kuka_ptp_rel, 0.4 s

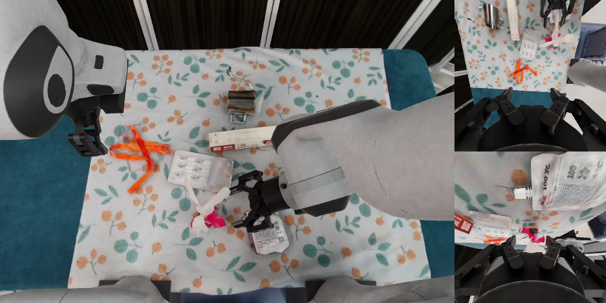R joints 18 1 10 -166 98 134 -28, 226 12 66, -13 75 -65, -99 -16 1, 70. L joints 1 -41 1 -154 0 112 44, 325 260 304, -2 0 -100, -100 -4 2, 85. Camera 73 40 827, 37 -1 -93, 0 -100 2

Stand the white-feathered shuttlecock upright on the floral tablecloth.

R: PTP_REL {A1 -0.01, A2 -0.10, A3 -0.07, A4 -0.03, A5 -0.08, A6 0.02, A7 0.03}
R: GRIP(70.3)
